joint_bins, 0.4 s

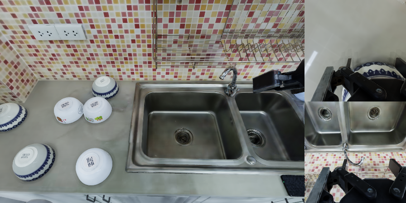R joints -3 -63 -8 -160 -4 127 -6, 351 -307 392, 49 -1 -87, 1 100 0, 88. L joints 48 45 -1 -91 15 136 93, 446 793 18, -11 14 -98, 83 56 -1, 88. Camera 73 -24 695, 62 3 -79, 3 -100 -2

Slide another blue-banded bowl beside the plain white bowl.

128 128 128 128 128 128 128 254 119 118 125 111 130 132 115 255
